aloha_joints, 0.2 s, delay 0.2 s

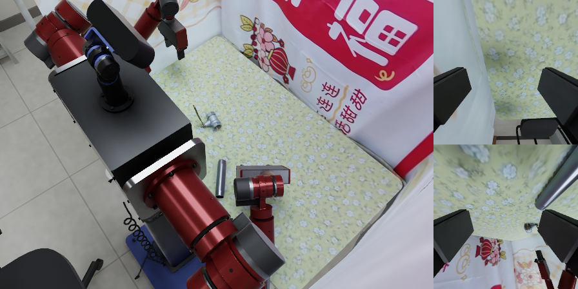R joints 111 -90 45 117 22 -95 4, 303 -160 103, 28 51 -82, -81 58 8, 78. L joints -115 -89 106 -116 -12 138 -22, 385 432 139, 2 -1 -100, -2 -100 1, 78. Camera -106 -476 1128, 31 40 -86, 79 -61 0
[-2.010, -1.556, 1.851, -2.017, -0.203, 2.407, -0.384, 1.00, 1.944, -1.575, 0.780, 2.035, 0.391, -1.661, 0.073, 1.00]

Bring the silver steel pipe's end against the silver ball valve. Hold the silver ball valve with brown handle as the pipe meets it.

[-2.010, -1.556, 1.851, -2.017, -0.203, 2.407, -0.384, 0.99, 1.906, -1.519, 0.674, 2.038, 0.517, -1.595, 0.311, 0.99]
